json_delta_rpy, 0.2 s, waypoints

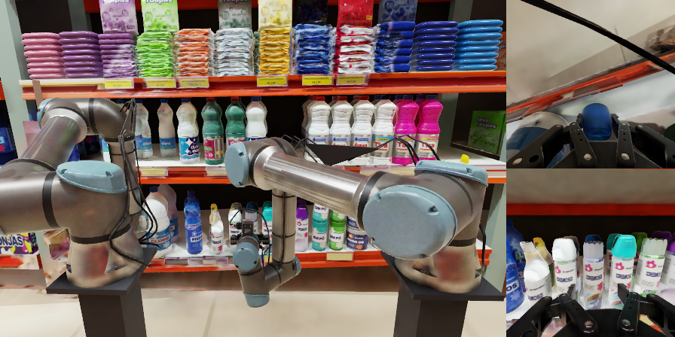R 508 63 314, 96 0 -27, 0 -100 1, 77. L 581 597 215, 44 -16 -88, 35 94 0, 54. Camera -553 -1 866, 97 5 -25, 4 -100 -2

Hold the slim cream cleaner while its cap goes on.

{"right": {"position": {"x": 0.1, "y": 0.5, "z": -6.3}, "rotation": {"roll": 0.3, "pitch": -0.5, "yaw": -0.3}}, "left": {"rotation": {"roll": 0.2, "pitch": -0.1, "yaw": 0.3}, "grip": 0.16}}
